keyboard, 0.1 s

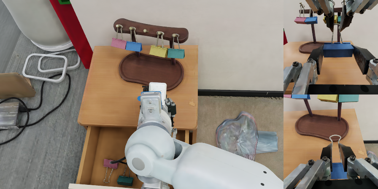R -41 717 410, 5 63 77, 100 0 -7, 15. L -44 745 369, 9 -1 100, 100 1 -9, 50. Camera 1285, -12 86 50, 99 13 0

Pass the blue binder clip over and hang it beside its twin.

R> r1 z11 L> f1 s1 x13
